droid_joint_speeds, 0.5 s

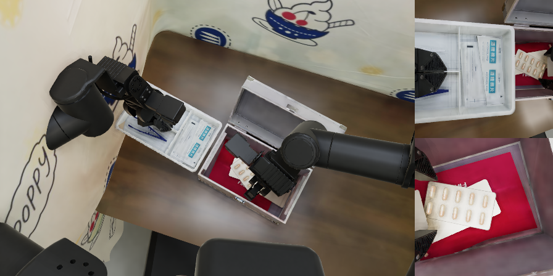R joints -80 -28 107 -105 -128 56 -52, 287 -62 45, -1 -1 -100, 83 -56 0, 71. L joints -52 67 -61 -119 2 26 -78, 370 211 166, -11 -32 -94, -94 33 0, 2. Camera 151 66 1103, 21 4 -98, 18 -98 0

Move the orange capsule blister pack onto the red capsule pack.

[0.06, 0.10, -0.05, 0.15, -0.21, -0.18, -0.17, 0.33, 0.00, 0.00, 0.00, 0.00, 0.00, 0.00, 0.00, 1.00]
